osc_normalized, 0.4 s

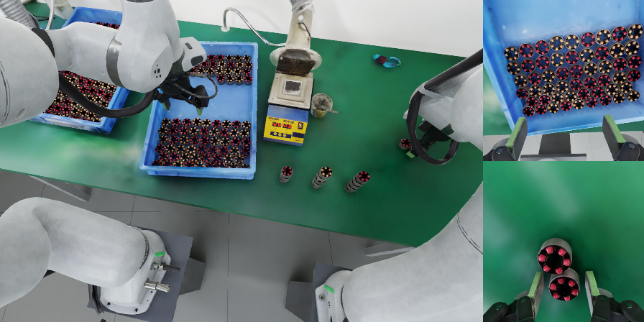R 509 -519 13, -3 2 -100, 82 -57 -3, 55. L 395 241 204, 0 0 -100, 1 -100 0, 91. Camera -2 -3 831, 40 8 -91, 19 -98 0

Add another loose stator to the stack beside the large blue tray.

[0.002, -0.001, 0.000, 0.000, 0.000, 0.000, -0.20, 0.000, 0.000, 0.000, 0.000, 0.000, 0.000, -0.99]
